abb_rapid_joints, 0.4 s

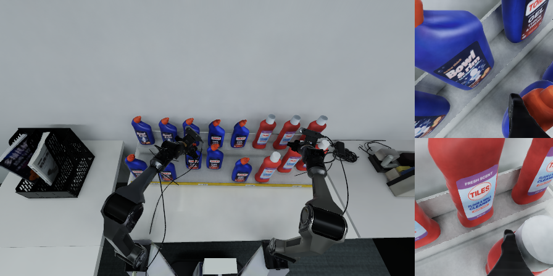R joints -18 90 -73 -10 29 11, 424 -462 254, 68 -32 -66, -42 -91 2, 39. L joints -25 101 -85 -5 35 26, 440 73 224, 62 -31 -73, -66 -71 -26, 32. Camera -71 30 947, 62 -4 -79, -2 -100 3
T_ROB_R: MoveAbsJ [-18.4,89.8,-72.9,-9.9,28.7,10.9], vmax, fine, tool0;
T_ROB_R: g_MoveTo 39.3;
T_ROB_L: MoveAbsJ [-25.0,101.5,-85.3,-4.9,34.7,26.1], vmax, fine, tool0;
T_ROB_L: g_MoveTo 31.6;

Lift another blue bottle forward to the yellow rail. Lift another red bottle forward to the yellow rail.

T_ROB_R: MoveAbsJ [-18.2,88.6,-74.5,-9.4,28.5,10.4], vmax, fine, tool0;
T_ROB_R: g_MoveTo 0.0;
T_ROB_L: MoveAbsJ [-24.9,100.2,-86.5,-4.8,34.7,26.2], vmax, fine, tool0;
T_ROB_L: g_MoveTo 0.0;
